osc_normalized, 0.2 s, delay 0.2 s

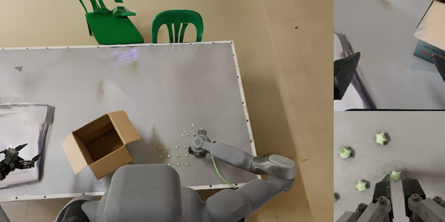R 343 -219 23, 9 -1 -100, -19 -98 0, 15. L 305 582 274, 71 -38 -59, -49 -87 -3, 88. Camera -1 -36 1453, 39 -1 -92, 0 -100 1

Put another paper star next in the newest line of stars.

[0.000, 0.000, -0.018, 0.000, 0.000, 0.000, 0.70, 0.000, 0.000, 0.000, 0.000, 0.000, 0.000, -1.00]
